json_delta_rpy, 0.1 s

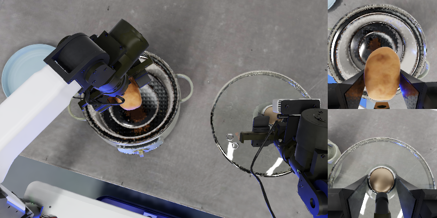R 376 -179 221, 56 19 -80, 31 -95 0, 45. L 349 133 188, 13 -6 -99, 74 -66 14, 51. Camera 208 2 799, 20 6 -98, 29 -96 0

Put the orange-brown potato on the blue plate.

{"right": {"grip": 0.00}, "left": {"position": {"x": -0.6, "y": 10.0, "z": -1.3}, "rotation": {"roll": 0.0, "pitch": -0.2, "yaw": -0.7}, "grip": 0.11}}
